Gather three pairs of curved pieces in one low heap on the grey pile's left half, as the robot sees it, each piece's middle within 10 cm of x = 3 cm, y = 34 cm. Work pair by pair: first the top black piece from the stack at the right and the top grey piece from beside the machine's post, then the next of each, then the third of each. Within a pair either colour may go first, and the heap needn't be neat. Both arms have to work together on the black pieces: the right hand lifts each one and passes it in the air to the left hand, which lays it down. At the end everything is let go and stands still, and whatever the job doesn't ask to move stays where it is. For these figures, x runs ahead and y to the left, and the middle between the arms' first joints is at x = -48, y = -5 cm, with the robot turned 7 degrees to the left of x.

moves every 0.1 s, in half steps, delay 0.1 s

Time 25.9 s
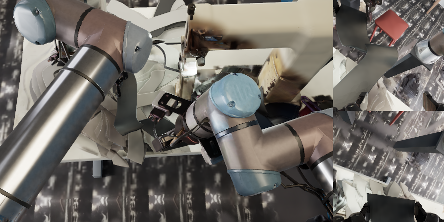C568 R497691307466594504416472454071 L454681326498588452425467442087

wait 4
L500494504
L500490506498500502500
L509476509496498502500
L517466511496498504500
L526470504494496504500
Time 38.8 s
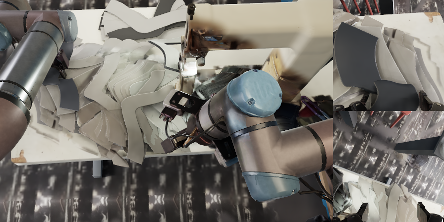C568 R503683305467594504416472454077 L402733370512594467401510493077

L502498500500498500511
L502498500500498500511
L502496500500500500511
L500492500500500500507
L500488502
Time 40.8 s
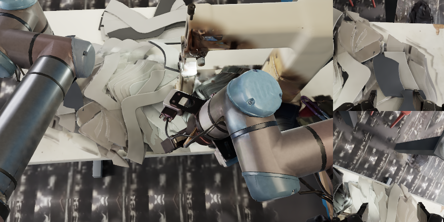C568 R503683305467594504416472454077 L417706360500600495400500492060

L507492491504500502500
L507494491
L506494494
L506494494
L506494494
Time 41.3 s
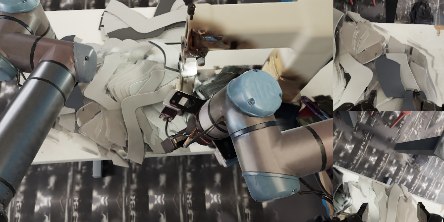C568 R503683305467594504416472454077 L419705359499600496400499492060

L506496494502500502500
L506496494
L504496494
L504496496504500502500
L504494496
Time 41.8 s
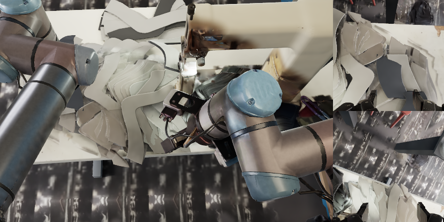C568 R503683305467594504416472454077 L419704358499600497400499491060

L506494496
L506494494
L504496496
L502498496
hold
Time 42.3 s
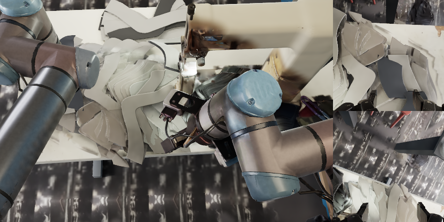C568 R503683305467594504416472454077 L420704358498600498400498491060

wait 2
R509510513500504500500
R531538548496514502500
R568580596492528503500
R613626637488544505500
R659662660486556507500
R637636629488548507500
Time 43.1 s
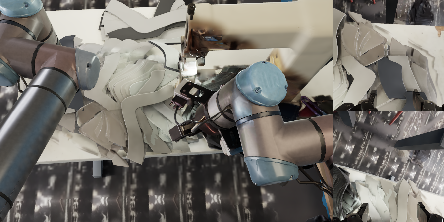C568 R512694317466594505411469466077 L420704357498600499400498491060

R660648620488552507500
R667648599489552509500
R668642583489552509500
R644620561491544509500
R601582538494530506500
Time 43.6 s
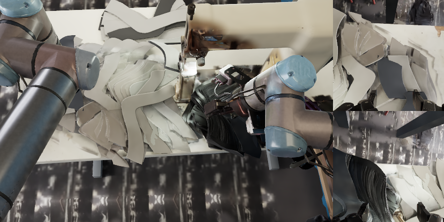C568 R534714333464593508407465491077 L420704357498600499400498491060

R561550520496518504500
R533526510498510502500
R516514503
R508506501
R504504500
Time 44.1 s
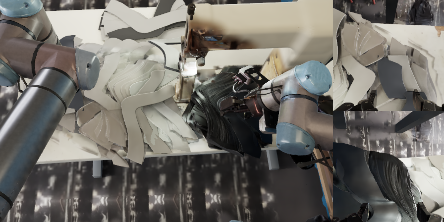C568 R544721337463592510407463501077 L420704357498600499400498491060

hold
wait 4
R499510516
R503536544
R504548560
R504542554
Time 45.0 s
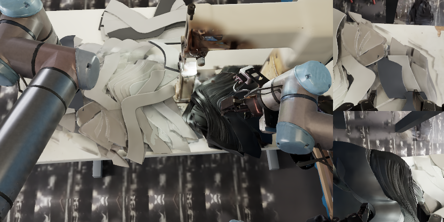C568 R544724338463592510407463502077 L420704357498600499400498491060

R502530538
R501518522
R501508512
R500504506
R500500504
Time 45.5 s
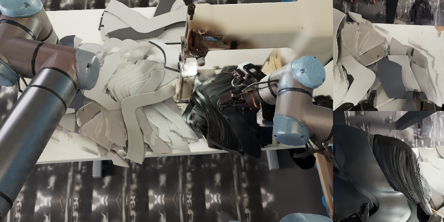C568 R545728344463592510407463502077 L420704357498600499400498491060

hold
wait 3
L510504497500500502500
L539520489502500506500
L579542475505500512500
L623566454511500519500
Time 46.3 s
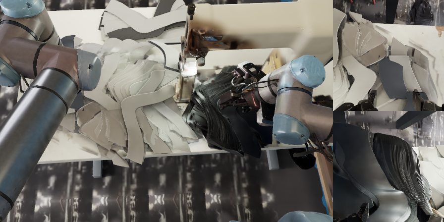C568 R545728344463592510407463502077 L422705357497600499400497491060

L660586429518498523500
L684602406524498527500
L693610383532498526500
L688612367538498524500
L669608359543500517500
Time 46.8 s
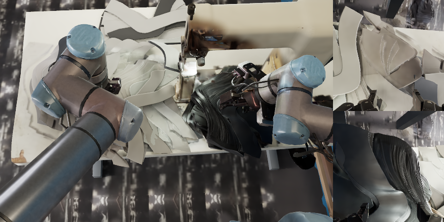C568 R545728344463592510407463502077 L446718346485599508401486490060

L645598360545500511500
L618584372544502505500
L589568392540502499500
L561548418530502498500
L537530448520502497500
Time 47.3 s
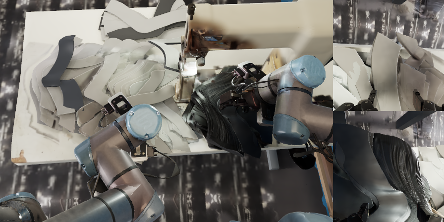C568 R545728344463592510407463502077 L467732327479594529402483486060

L518516469512500497500
L509508485506500498500
L504504494
hold
hold
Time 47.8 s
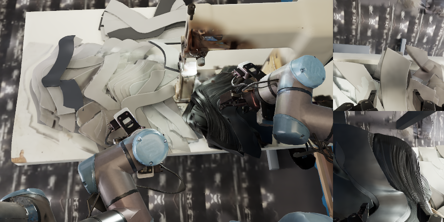C568 R545728344463592510407463502077 L470735322481592535402485486060

hold
hold
hold
hold
R498502500500498500487
R498504500500498500487 L498502500
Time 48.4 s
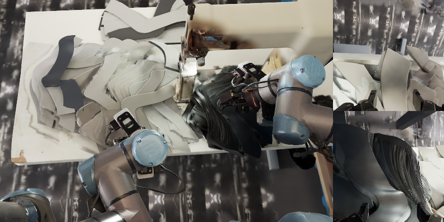C568 R545728344463592510407463502077 L471735322481592535402485486060

R496506500500498500487 L498504502
R496506500 L498506502
R496506500 L498508502500502500500
R496506500500498500500 L498510502
R496506500 L498510502
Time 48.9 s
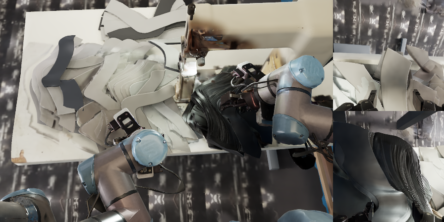C568 R544729344463592510407463501064 L470735322481592535402485486060

R496506500500496500500 L498510502
R496506500 L500510502500502502500
R496506500 L500510502
R496506500 L500508502
R498506500 L500508502
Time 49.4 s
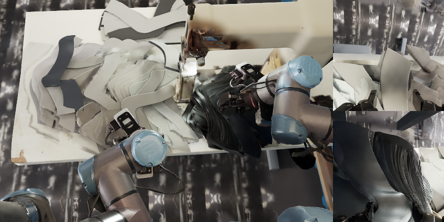C568 R544730344463592509407463500064 L470737322481592536402485487060

R498506500 L498508502
R498506500 L498508502
R496508500 L498508502
R496508500 L498508504
R496508500 L498508504
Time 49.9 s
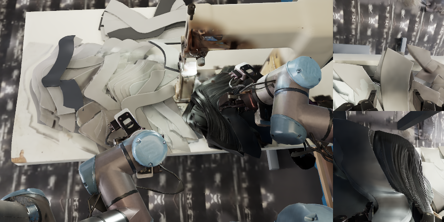C568 R543731344463592509407463499064 L470738323481591536402485487060

R496506498 L498508504
R498506498 L498510502
R498504498 L498510502
R498504500 L498510502
R498504500 L496508502
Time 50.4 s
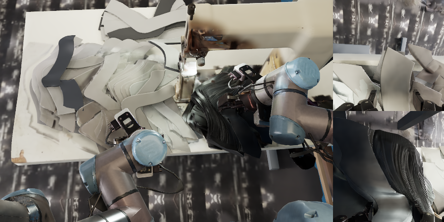C568 R543732344463592509407463499064 L470739323481591536402485487060

R498504500 L498508502
R498504500 L498506502
R500500500 L500500500
L500500500
hold
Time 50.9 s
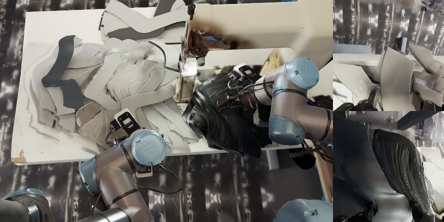C568 R543732344463592509407463499064 L470740323481591536402484487060

R502496498
R502494498
R502492498
R502492500
R502494500
R502494502
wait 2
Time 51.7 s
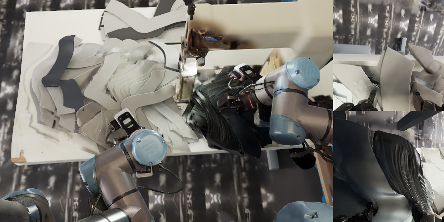C568 R543731344463592509407463499064 L470739323481591536402484487060

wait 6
L500502500
L498502500
hold
L498504500
L496504500
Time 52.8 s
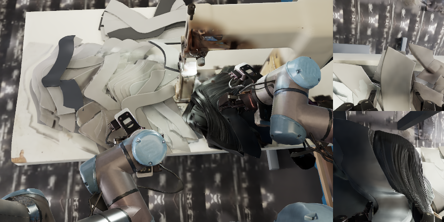C568 R543731344463592509407463499064 L470739323481591536402485487060

L498502500
hold
hold
hold
hold
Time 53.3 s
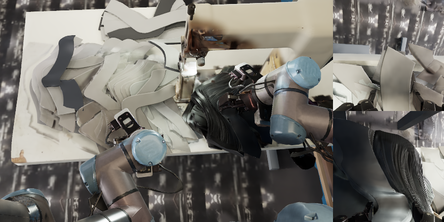C568 R543731344463592509407463499064 L470740324481591536402485487060

hold
hold
hold
hold
R498504498 L500500500500502498469
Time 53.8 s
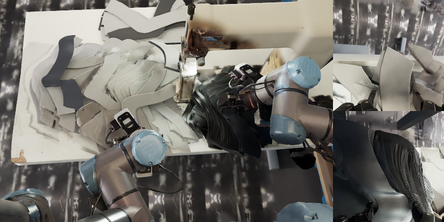C568 R543731344463592509407463499064 L470740323481591535402484487060

R498504498 L502498500500502498469
R498506498 L502498500500502498469
R498506498
R500504500 L496502498500500500483
L496502498500500502485
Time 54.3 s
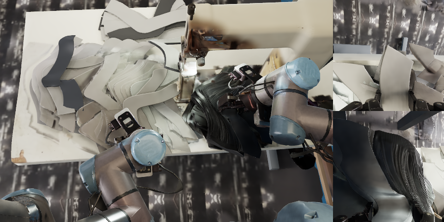C568 R543732344463592509407463499064 L470739324482592536402485488044

R500502500500500500476 L496502498500500502485
R500500500500500500476 L496502498500500502485
R500500500500500500476 L496502498
L496502498
R500496498500500500484 L496502498
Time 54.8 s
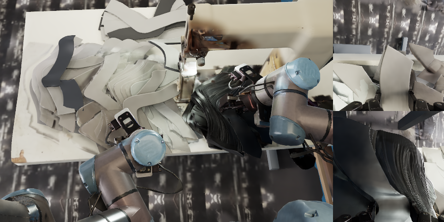C568 R544732344463592509407463499057 L470739324482592536402485488044

R502496498500500500484 L496502498
R502496498500500500484 L496502498
L496502498
L496502498
L496502498
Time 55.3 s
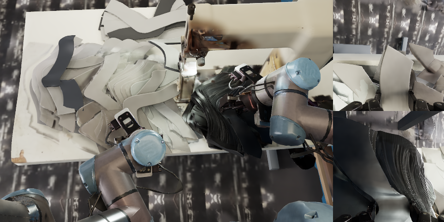C568 R544732344463592509407463499057 L470739324482592536402485488044

L496502498
L496502498
L496502498
L496502498
L496502498
L496502498
L496502498
L496504498
L496504500
L496504500
L496502498
L496502498
L496502498
L496502498
L496502498
L496498498
L496494496
L490482495498498500490
L486472493498496498490
L467452490498494494490
L453434489495490492490
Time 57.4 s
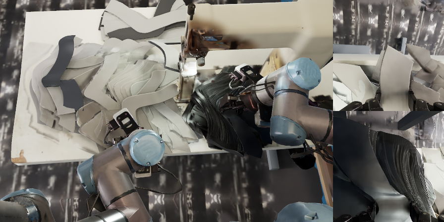C568 R544731344463592509407463499057 L469738323482592535402485488044

L427414487495488488490
L405400486495484484490
L387392487493484482490
L375388488493482482490
L381400490493484484490
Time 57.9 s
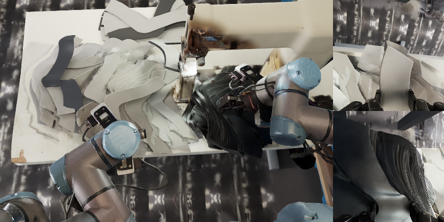C568 R544731344463592509407463499057 L458725321485594532402491481044

L389410491495484484490
L421436493497488488490
L450458495497492492490
L472476498
L488488499
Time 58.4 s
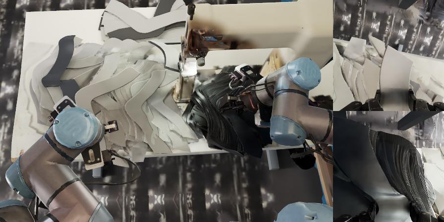C568 R544731344463592509407463499057 L443713320490595528403497475044

L494494500
hold
hold
hold
hold
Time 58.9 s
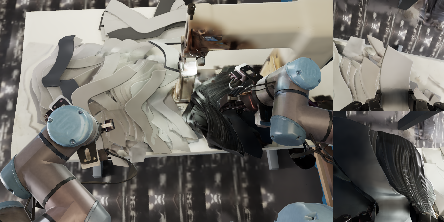C568 R544731344463592509407463499057 L442712320490596528404498474044

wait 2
L498502502
L493508510496498496490
L482514525490494493490
L469524542481488485490
L452532561476484477490
L435542578474480472490
L416548594476478466490
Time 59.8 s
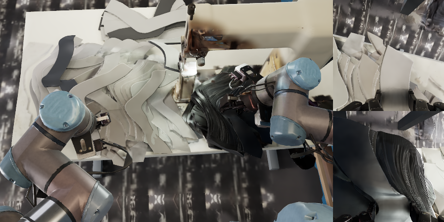C568 R544731344463592509407463499057 L438715325495598519405501469044

L396554603481478461490
L383558606487478459490
L376556600491480460490
L383550586496484464490
L406540564500488472490
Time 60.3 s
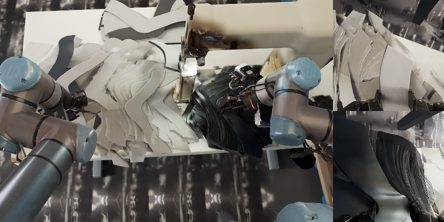C568 R544731344463592509407463499057 L424722339511599511410515459044

L434528540501492482490
L461516523501494490490
L479510511500496494490
L490504505
L494502502
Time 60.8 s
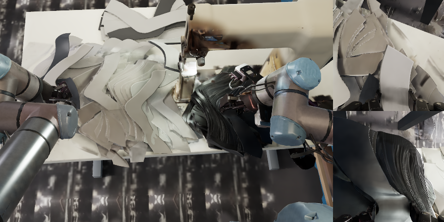C568 R544731344463592509407463499057 L415726345520597512414524455044

hold
hold
hold
hold
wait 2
L502500500500502500514
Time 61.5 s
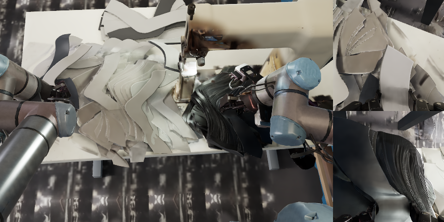C568 R544731344463592509407463499057 L414726345521597512414524454044

L502498500502500500514
L502498500502500500514
L502498500502500500514
R498496498 L504494496502502502508
R498494498 L506492494
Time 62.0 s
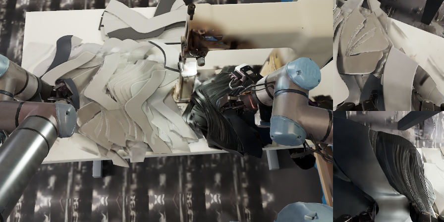C568 R544731344463592509407463499057 L414726345521597512414524455058

R496488494 L513486487502506504500
R493482490 L521482481502510506500
R487468479498504502490 L538468465507516512500
R480454469496508502490 L553456450509524515500
R465436456494514502490 L572438433513532521529
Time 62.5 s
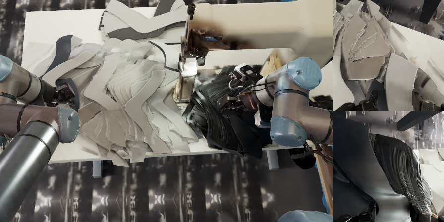C568 R543729343463592509407463500057 L417724343519597513412523459057

R452424445492520505490 L589422418518540525529
R436414438490524505490 L600412407520546527529
R426410435488526505490 L608406401520548529529
R414408437488528505490 L609404397520550529515
R406404442488528505490 L611404395520550531500
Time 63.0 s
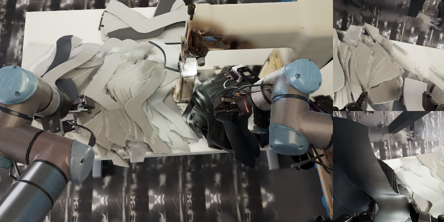C568 R534716334462592509409461512057 L433710330509598520402512483086

R399404451488528505490 L611404395522550531500
R393402459488528505490 L611404395522550531500
R390402469488528505490 L611402397522550531500
R386402475488530505490 L611402397522552531500
R385402485488530505490 L612398401524552530500
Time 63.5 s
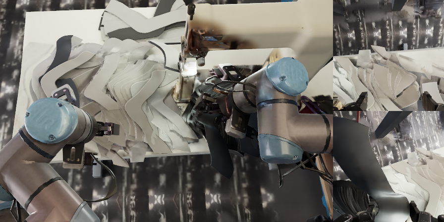C568 R519702328461592509413460528057 L450696314499596529401497509086

R383402492486530505490 L614396400524552530500
R382400502486530505490 L614396404524552530500
R382402508486530505490 L616394406524552530500
R383402514488528505490 L616394408524552530500
R383402520488528505490 L619394412524552530500
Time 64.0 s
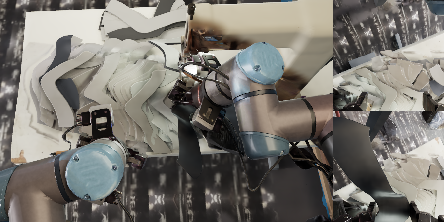C568 R503688327461591509418461542057 L466682301494592540407480532086

R393412523490520505490 L607404425522548527500
R405422522494514502490 L598414435518542525500
R431444517496508502490 L569438455513530517500
R457466511 L544460473509520511500
R476482508 L525478484504510506500
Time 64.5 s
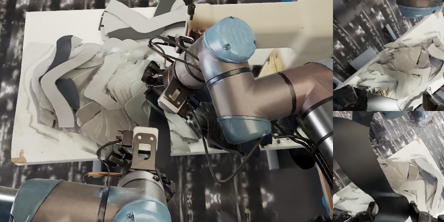C568 R487675331460591510424461552057 L482668290493586551422464550086

R488492505 L512488493502506504500
R494498502 L506494498
L502496500
hold
hold
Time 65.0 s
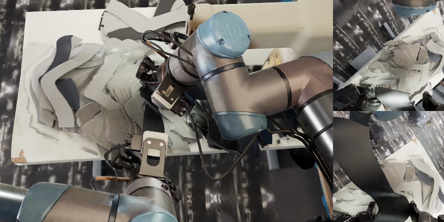C568 R486674331460591510424461552057 L483667289493585552423462552086

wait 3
L503514510
L510540531496498500500
L514564557
L512572565494498500500
L508558554
L502540536
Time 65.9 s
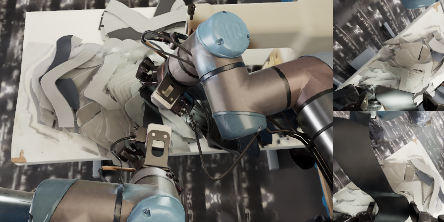C568 R486674331460591509424461552057 L485674295492586550423463552086

L501522520
L501512510
L500506504
L500504500
hold
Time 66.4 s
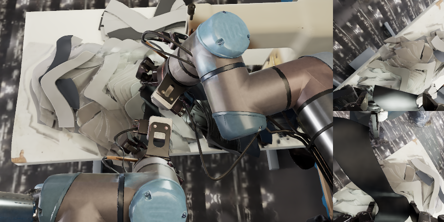C568 R486674331460591509424461552057 L485676298492587550423463552086

hold
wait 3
L500498500500500500491
L500498500500500500491
L500498500500500500466
L500498500500500500466
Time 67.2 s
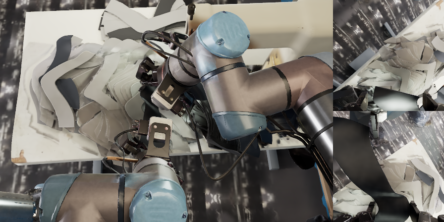C568 R486674331460591509424461552057 L485676297492587549423463552083

L500498500500500500473
L500498500500500498475
L502498500500500498485
L502498500500500498485
L502500500500500500485
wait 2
R498498500500500500523 L502498500
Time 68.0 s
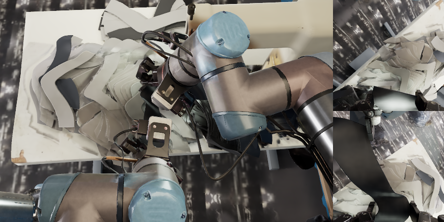C568 R486674331460591509424461552057 L485676297492587549423463552068

R498496500500500500523
R498496500500500500523
R498496500500500500523 L500496500
R500494498500500500516 L498496502500500498490
R504492498 L494494502
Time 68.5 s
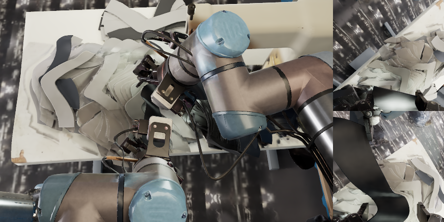C568 R486674331460591510424461552078 L485676297492587549423463552068

R510482495500498500500 L484488507498498494490
R518472495500496500500 L477484510495498490490
R535454490500492500500 L459470519493496482490
R551440483500488500500 L446458526488496475490
R574424473500482500500 L424442535486494465490
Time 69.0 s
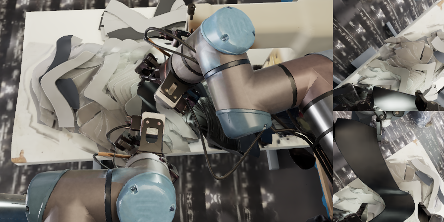C568 R489670330460591509423461551079 L482673299497588547421469552068

R592412466500478500500 L407432542481494457490
R606406459500474500500 L393422547481492451490
R615404454500474502500 L387416549479492447490
R607414457500476502500 L395420545481492451490
R600424459500478502500 L404428540483494457490
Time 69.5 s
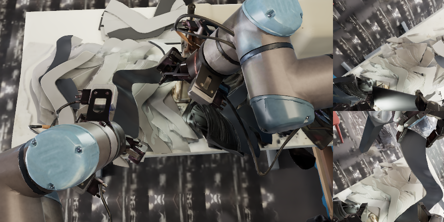C568 R503657325459591504417461541079 L467663305516591537414494551068

R570446471500484500500 L432446529490496469490
R545466481500490500500 L455464519495498480490
R525482488 L477480512497498488490
R512490493 L488492507
R506496498 L494496504
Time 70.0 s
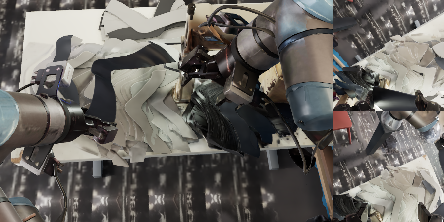C568 R512650322459591501415461536079 L459656309527590534413508549068

hold
hold
hold
hold
hold
